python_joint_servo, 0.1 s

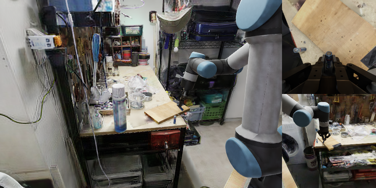R joints -218 -77 117 -128 -75 -66, 506 -146 82, 13 22 -97, 48 -87 -14, 13. Camera 72 615 560, 64 -63 -44, -71 -71 -1
arm.servo_j([-3.804, -1.338, 2.040, -2.234, -1.317, -1.159])
arm.gripper.move(0.013)

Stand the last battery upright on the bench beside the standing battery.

arm.servo_j([-3.856, -1.373, 2.118, -2.285, -1.207, -1.259])
arm.gripper.move(0.000)
